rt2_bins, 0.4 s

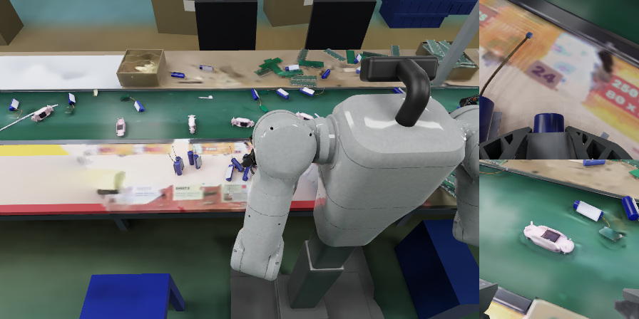R 365 -416 148, 77 28 -57, 36 -93 2, 79. L 304 250 17, 54 39 -74, 58 -81 0, 20. Camera -407 294 886, 63 -1 -78, -1 -100 0

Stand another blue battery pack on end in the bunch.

0 128 128 128 128 128 128 0 128 128 138 118 143 90 255
